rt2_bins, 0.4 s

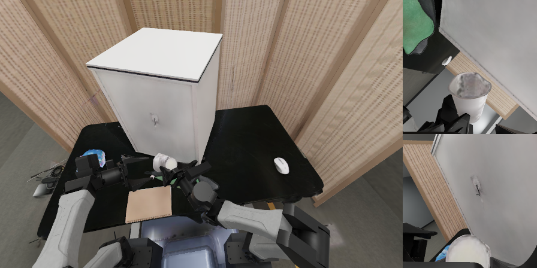R 261 67 260, 82 55 17, 56 -71 -42, 58. L 241 137 282, 47 -84 -28, 67 12 73, 74. Camera -66 -52 817, 66 -2 -75, -5 -100 -1

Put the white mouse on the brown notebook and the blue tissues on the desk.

0 128 128 128 128 128 128 61 138 106 112 125 137 130 0
